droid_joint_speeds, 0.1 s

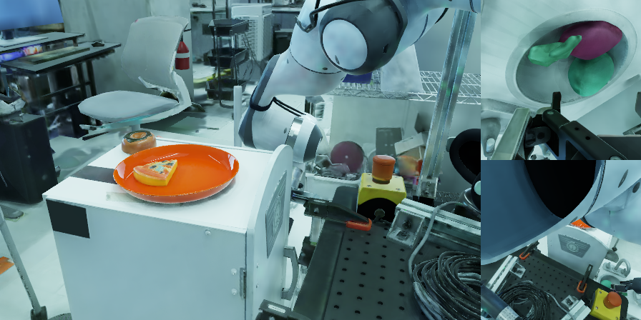R joints -24 83 -21 -70 65 116 -128, 513 -282 -318, 12 57 -81, -78 56 27, 78. Camera 242 476 278, 35 -84 -41, -92 -38 0

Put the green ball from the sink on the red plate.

[-0.01, 0.16, 0.08, 0.14, -0.01, 0.09, 0.04, 0.12]
